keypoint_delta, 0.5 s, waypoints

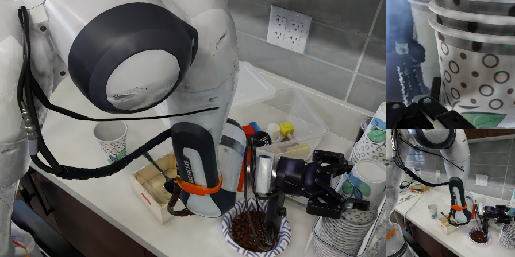R 320 574 430, 95 -10 -30, 30 0 95, 76. Camera 797, 0 70 72, 100 0 0

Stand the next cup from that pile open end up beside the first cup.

R502519499502501506498501497
